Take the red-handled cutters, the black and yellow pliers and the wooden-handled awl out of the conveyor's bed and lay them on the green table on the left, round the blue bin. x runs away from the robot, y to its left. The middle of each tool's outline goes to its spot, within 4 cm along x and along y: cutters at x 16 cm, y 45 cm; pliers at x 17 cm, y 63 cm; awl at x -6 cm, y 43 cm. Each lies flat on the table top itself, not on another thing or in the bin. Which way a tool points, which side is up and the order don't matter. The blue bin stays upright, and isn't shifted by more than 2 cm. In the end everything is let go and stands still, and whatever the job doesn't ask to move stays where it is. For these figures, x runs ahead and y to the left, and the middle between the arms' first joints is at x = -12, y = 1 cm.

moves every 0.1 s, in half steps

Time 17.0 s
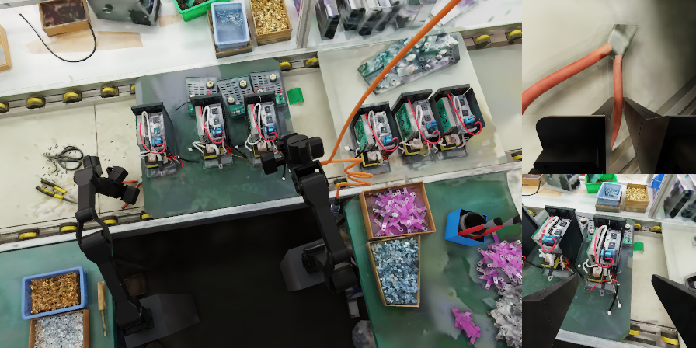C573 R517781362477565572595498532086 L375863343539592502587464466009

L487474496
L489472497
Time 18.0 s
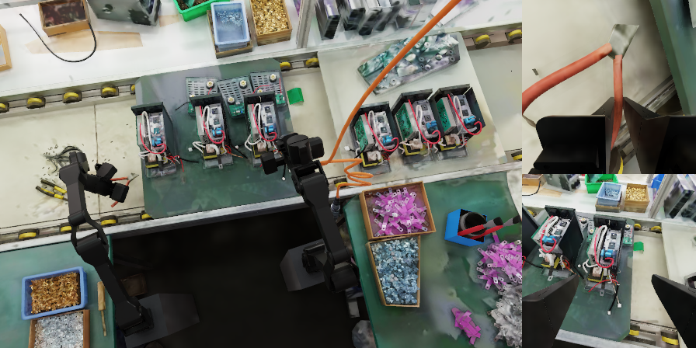C573 R517781362477565572595498532086 L370851342540592502587464466009

L500474500
L500484500
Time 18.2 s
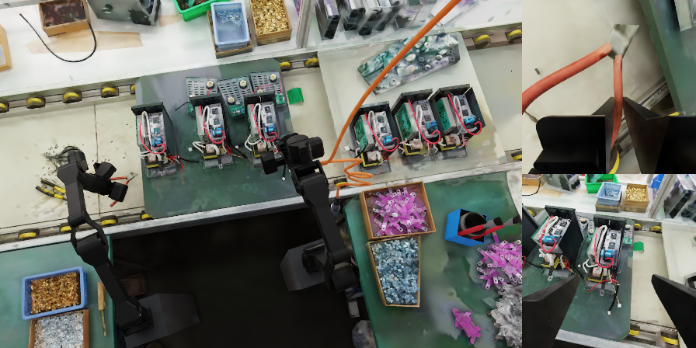C573 R517781362477565572595498532086 L370849342540592502587463466009

L500494500
hold
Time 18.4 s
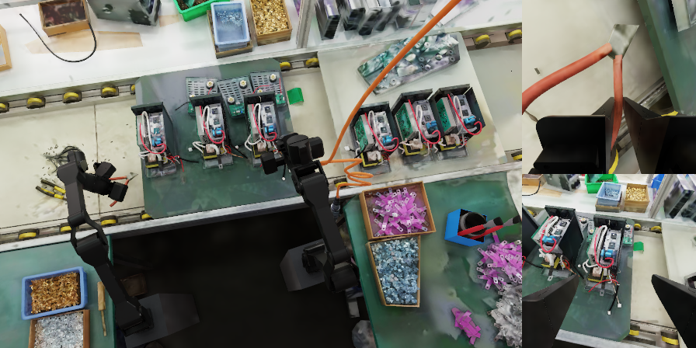C573 R517781362477565572595498532086 L370849342540592502587463466009

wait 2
L497498500499496501492
L493496498497490503492
L490496496496484504492
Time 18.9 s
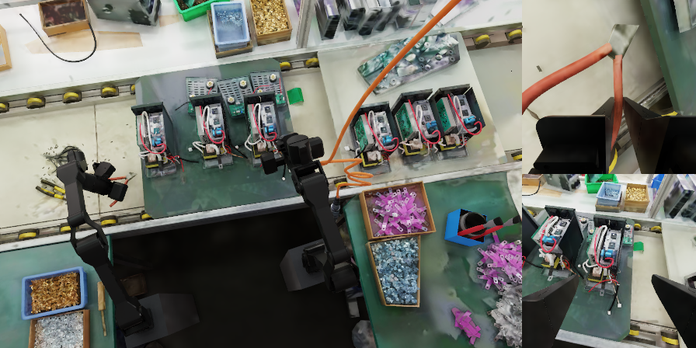C573 R517781362477565572595498532086 L369848342538592502588464469009

L489494491494478506492
L486496488493474507492
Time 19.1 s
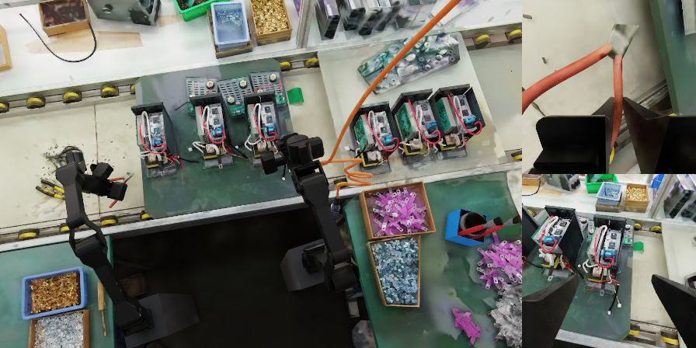C573 R517781362477565572595498532086 L368848341536593503591466477009

L483494488493472507492
L482492487491466508492
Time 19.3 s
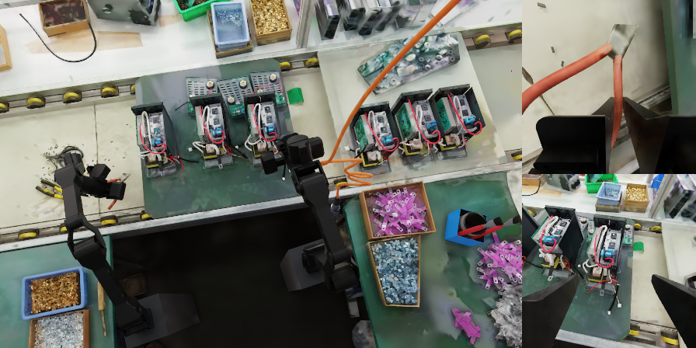C573 R517781362477565572595498532086 L366847340533594505594468487009

L482492484493462510492
L479492481493458510492
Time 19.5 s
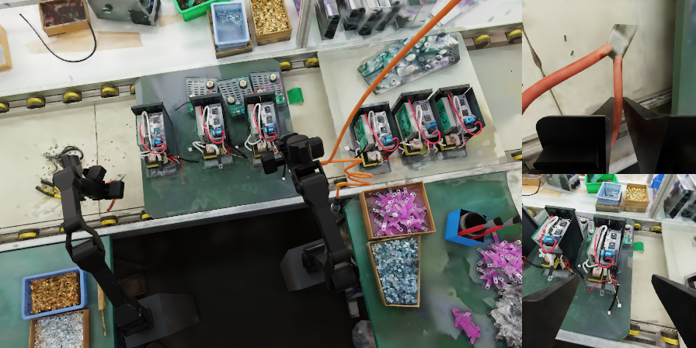C573 R517781362477565572595498532086 L364846338529596506596471501009

L479490481493456510492
L478490477493452510492
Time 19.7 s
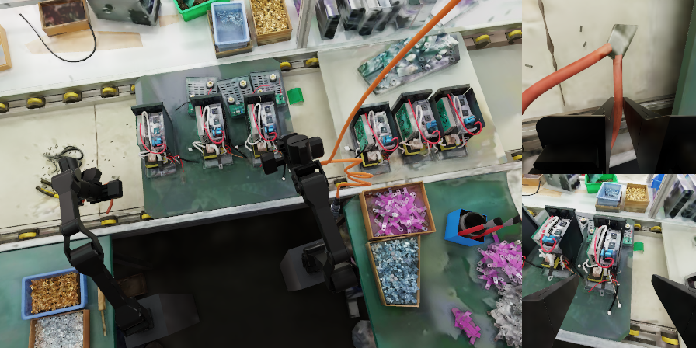C573 R517781362477565572595498532086 L362845336524597508595475517009

L478492474494450508492
L477494470494446508492
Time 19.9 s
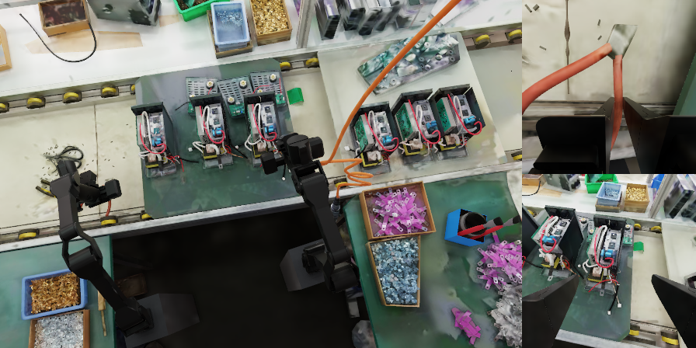C573 R517781362477565572595498532086 L360844333519598510592479534009

L477492470497444508492
L477492467498442510492
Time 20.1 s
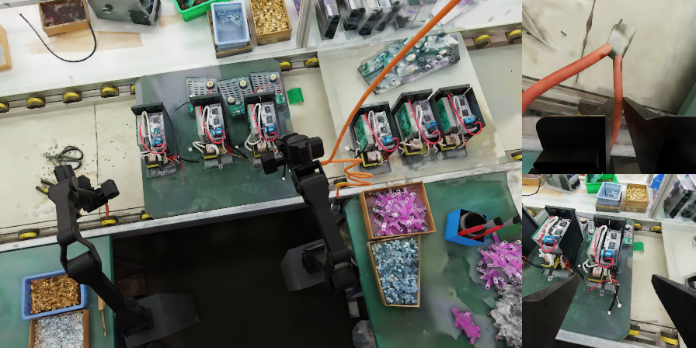C573 R517781362477565572595498532086 L357843330513598512584482551009

L478490466500440508492
L478494463500440508492
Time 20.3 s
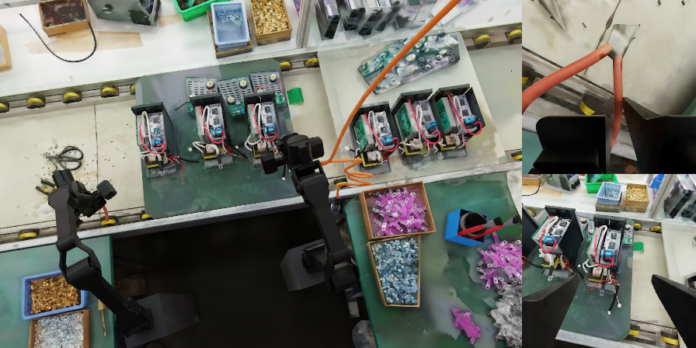C573 R517781362477565572595498532086 L355842327508599514572485567009

L480494461501440507492
L481494460504440507492
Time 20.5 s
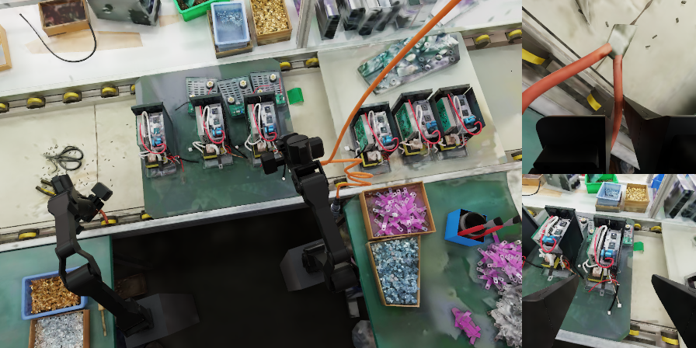C573 R517781362477565572595498532086 L353841323501599516557486581009

L481496460506440506492
L482498459507440507492
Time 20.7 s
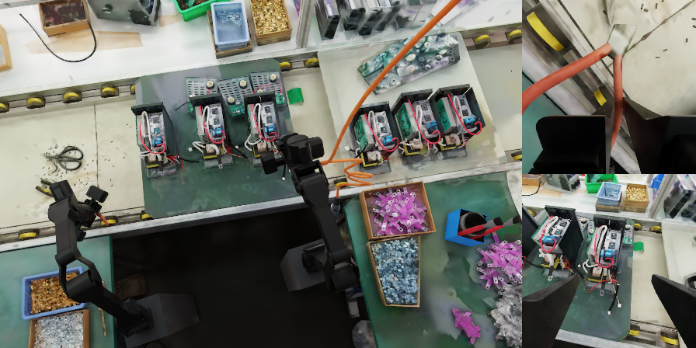C573 R517781362477565572595498532086 L351841319495598518540486591009

L485498459508440506492
L487500457508442506492
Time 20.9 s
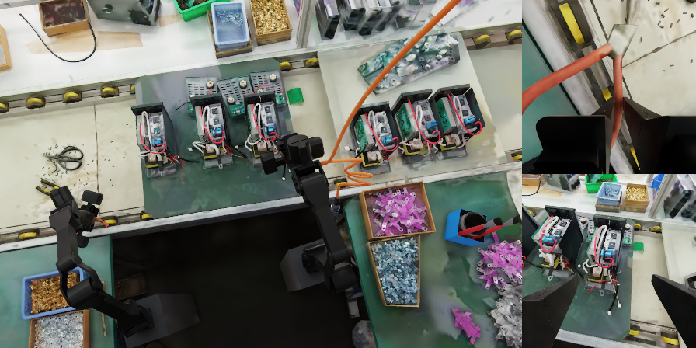C573 R517781362477565572595498532086 L350840315489598519521484596009

L488498459510444504492
L488498459513448504492
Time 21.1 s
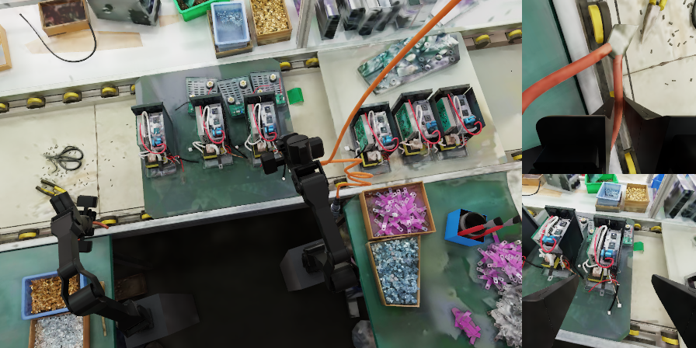C573 R517781362477565572595498532086 L349840311483597520503480598009

L489500460513450504492
L492502463513452504492
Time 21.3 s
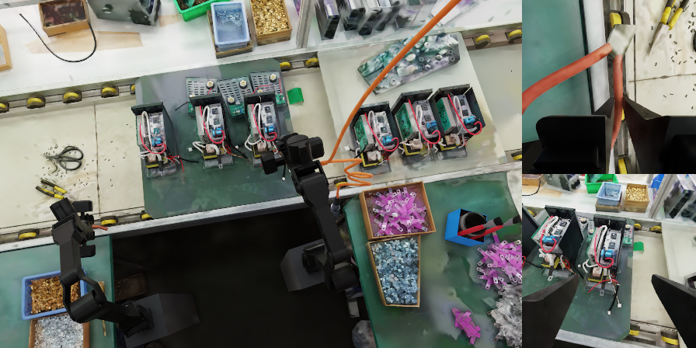C573 R517781362477565572595498532086 L347840307478595521487476596009

L494502465511458503492
L495502469513460502492
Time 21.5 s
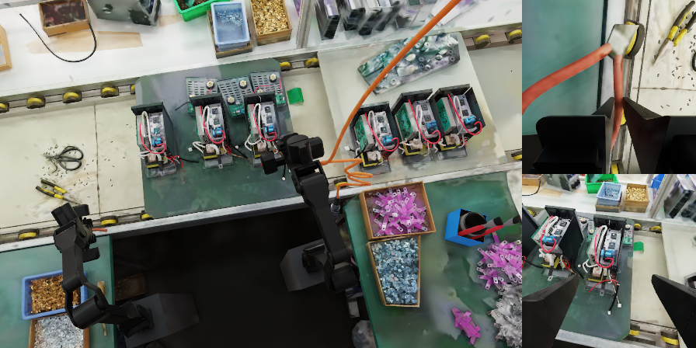C573 R517781362477565572595498532086 L347840304474594521473472592009

L493502470511464503492
L498502474510470502492
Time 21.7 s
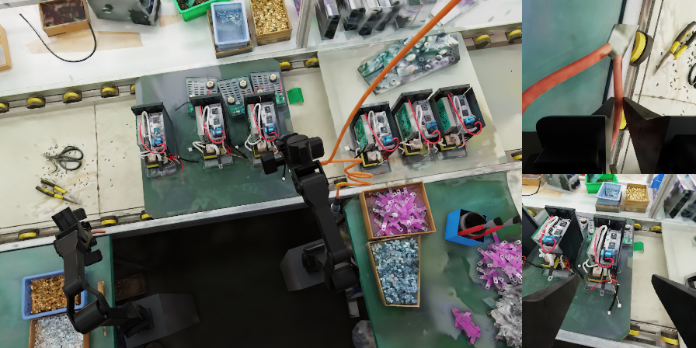C573 R517781362477565572595498532086 L346840301470593522463468587009

L498502480510476502492
L499504482507480502492
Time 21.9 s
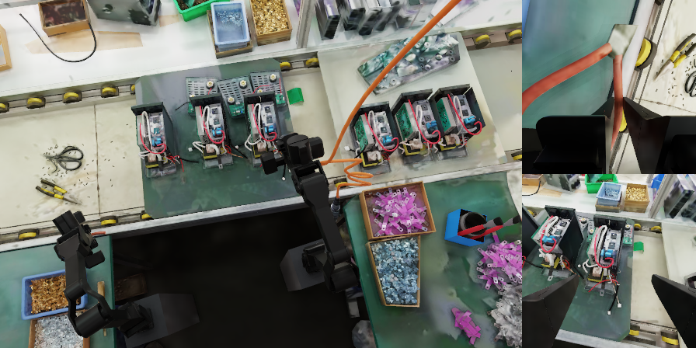C573 R517781362477565572595498532086 L346840299468592522457465583009

L497502486504484501492
L497502491503490500492
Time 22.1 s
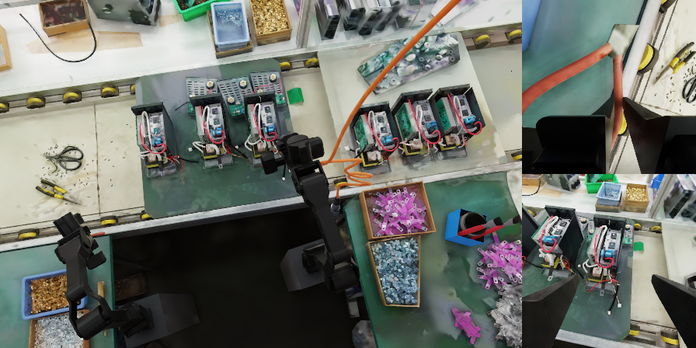C573 R517781362477565572595498532086 L346840298466592522453464580009

L500500497
hold
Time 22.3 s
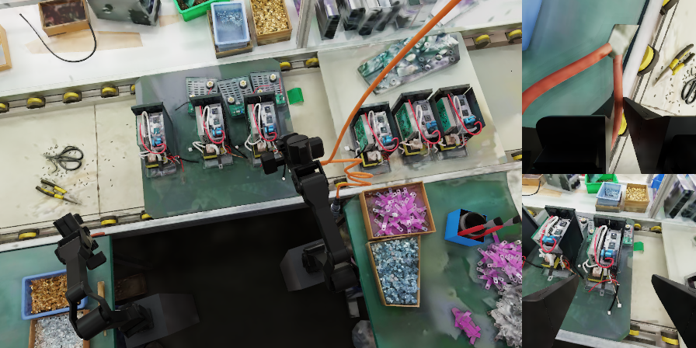C573 R517781362477565572595498532086 L346840298466592522452463580009

hold
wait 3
L500512497
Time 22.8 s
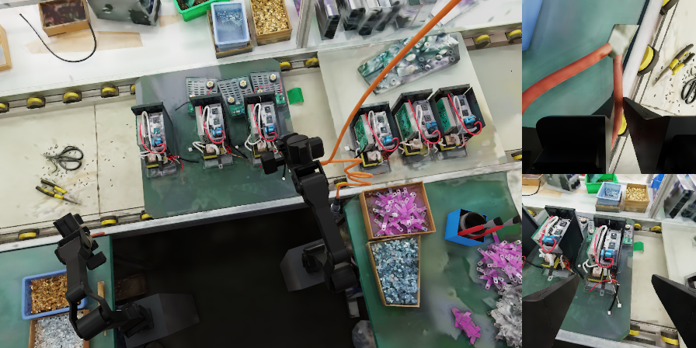C573 R517781362477565572595498532086 L346840297466592522452463580009

L502524490
L502528490
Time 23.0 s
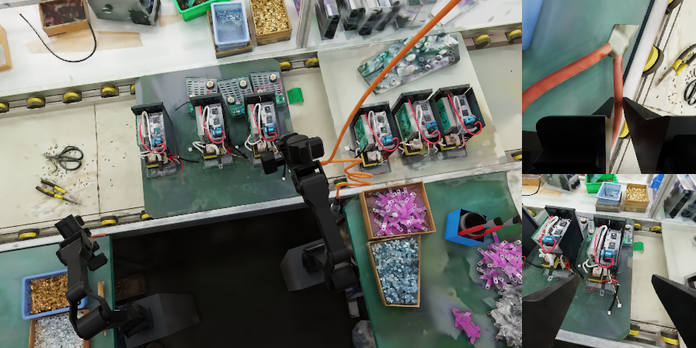C573 R517781362477565572595498532086 L346843296466592522452463579009

L502528490
L502524493
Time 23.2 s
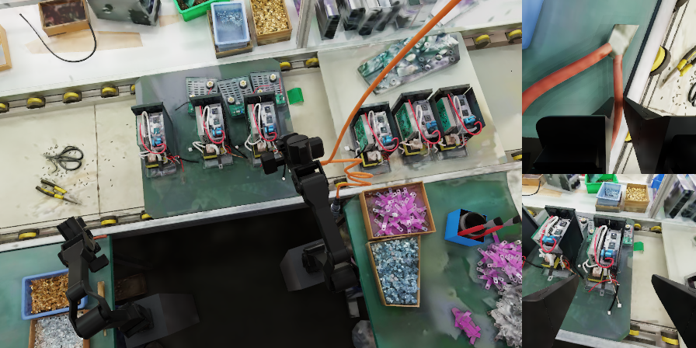C573 R517781362477565572595498532086 L346845295466592522452463579009

L500516497
L500508500
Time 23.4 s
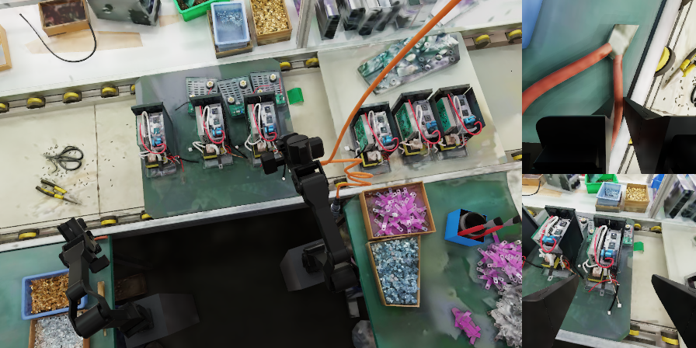C573 R517781362477565572595498532086 L346846295466592522452463579009

L501506501500500500515
L500504500500500500515
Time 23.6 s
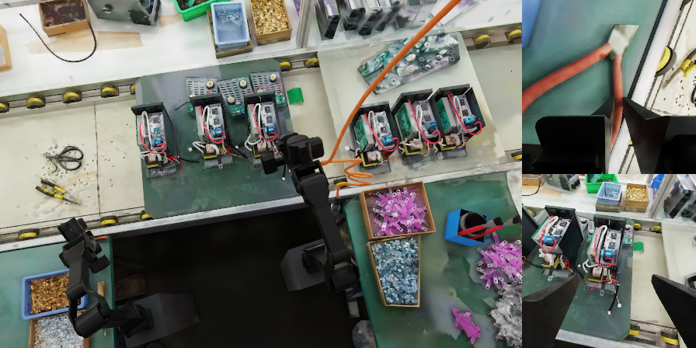C573 R517781362477565572595498532086 L346847295466591522452463579017

L500502500500500500514
hold
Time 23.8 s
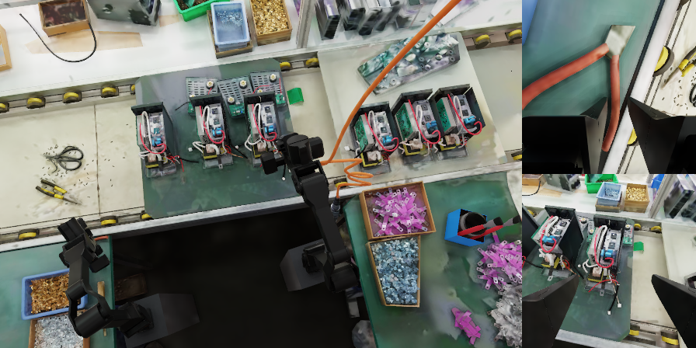C573 R517781362477565572595498532086 L346847296466591523452462579024

L506492494
L511480492
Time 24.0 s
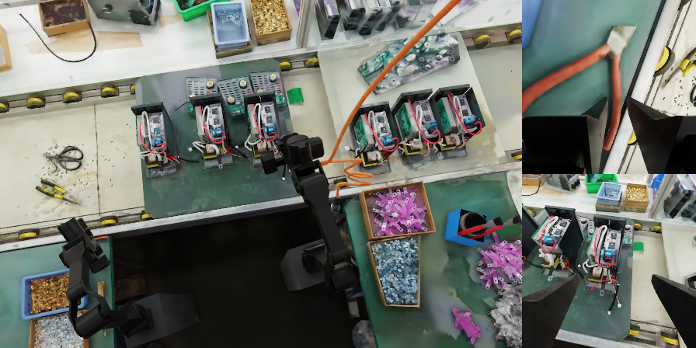C573 R517781362477565572595498532086 L347846295466591522452463579023

L510478493
L504480499
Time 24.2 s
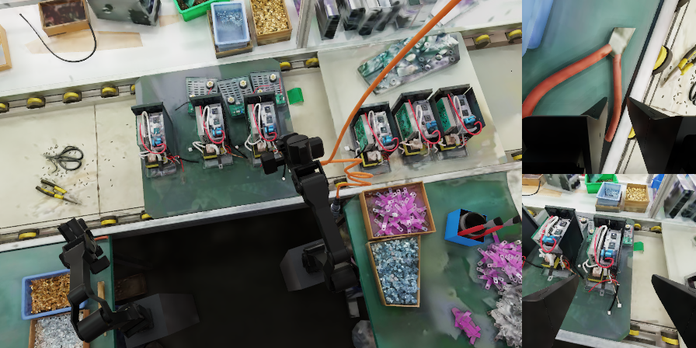C573 R517781362477565572595498532086 L348844294466592522452463580023

L500480500
L499474501500500500535
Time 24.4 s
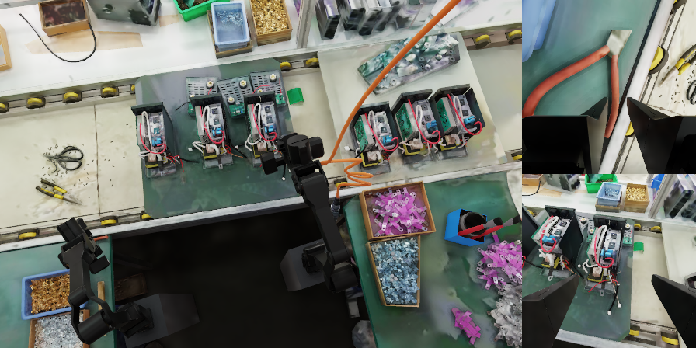C573 R517781362477565572595498532086 L348842294466592522452463580030

L500472500500500500535
L499468501500500500522
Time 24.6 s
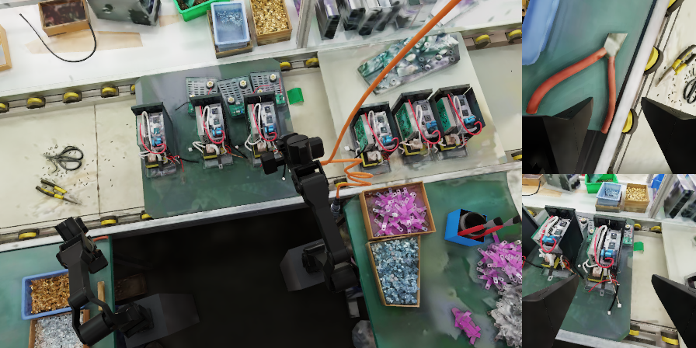C573 R517781362477565572595498532086 L348839294466592522452463580059

L500482500
L499492501
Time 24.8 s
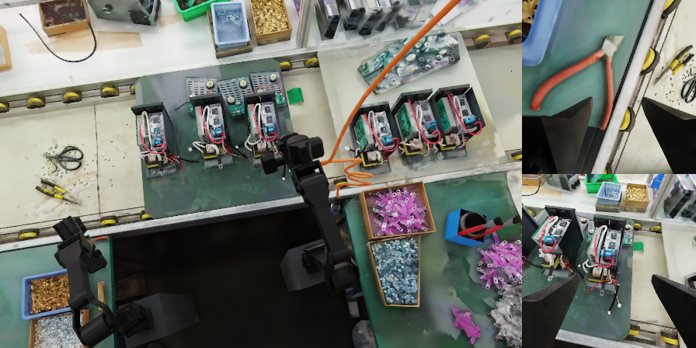C573 R517781362477565572595498532086 L348837294467592522452464580059

hold
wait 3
L496498504500502500500
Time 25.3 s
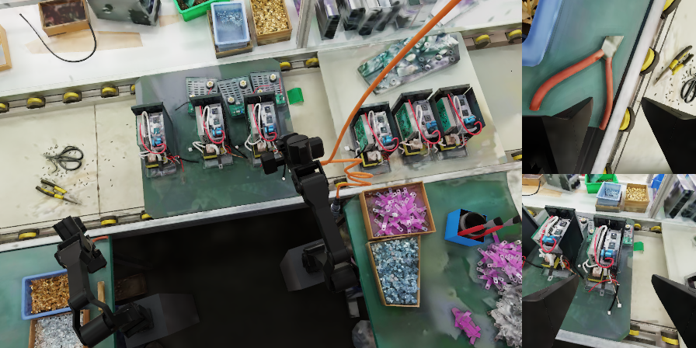C573 R517781362477565572595498532086 L347837295466592522452464580058

L488496514497506503500
L477490531496512504500
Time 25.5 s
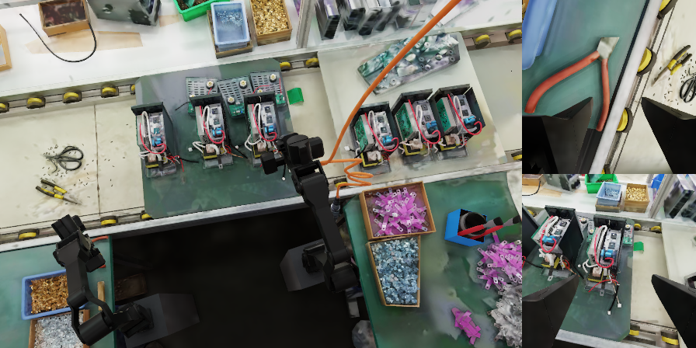C573 R517781362477565572595498532086 L346836296466592522454464581058

L465490547494518506500
L452488560491524508500
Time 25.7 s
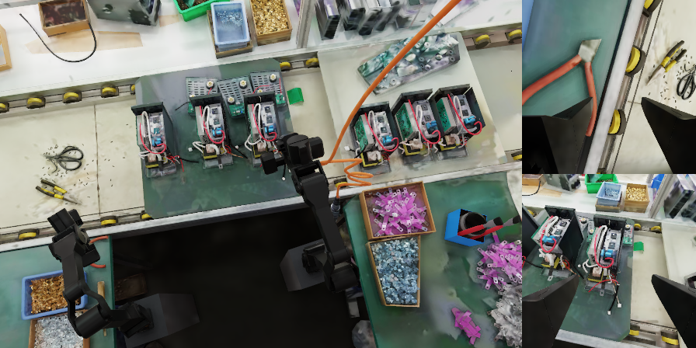C573 R517781362477565572595498532086 L342835302466591522461465585058

L443492571489528508500
L436498578487530510500
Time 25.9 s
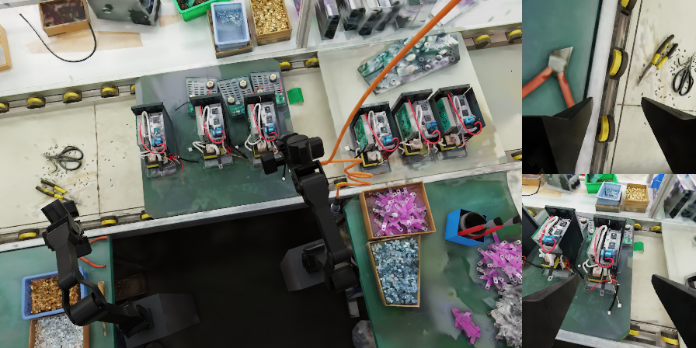C573 R517781362477565572595498532086 L336835309465591521470468590058

L433504584487534510500
L431516584486536511500
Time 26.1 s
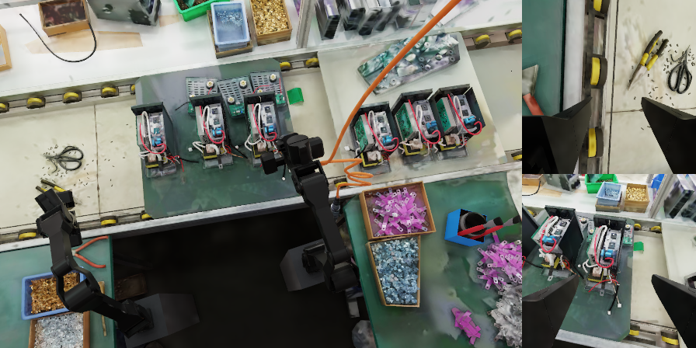C573 R517781362477565572595498532086 L329836317465591521482471594058

L428522583486536511500
L429530579484536510500
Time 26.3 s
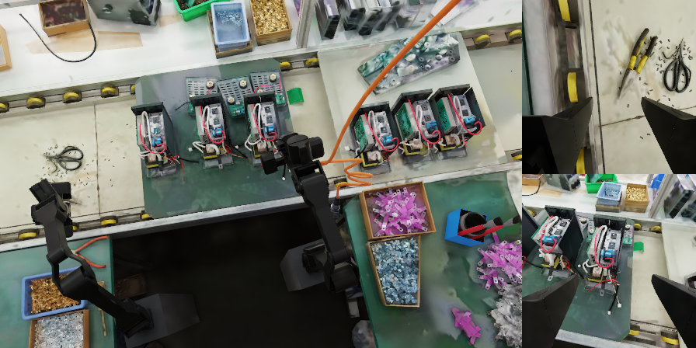C573 R517781362477565572595498532086 L322839326464591521496476597058

L434538572483534511500
L439544567486534511500
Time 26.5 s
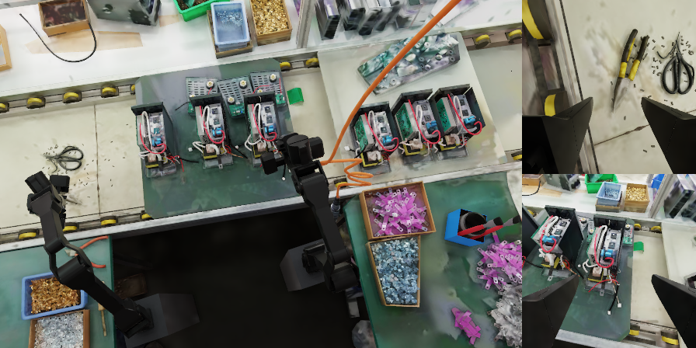C573 R517781362477565572595498532086 L316844333464591520508482598058

L444546557486532511500
L454548547486530508500
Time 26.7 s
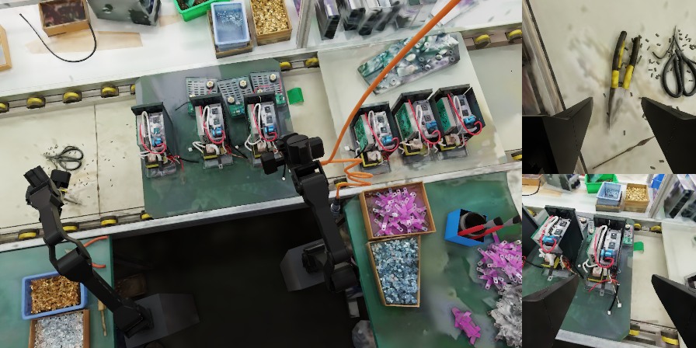C573 R517781362477565572595498532086 L310849338463591520520487597058

L461544537489524508500
L470538532491520505500
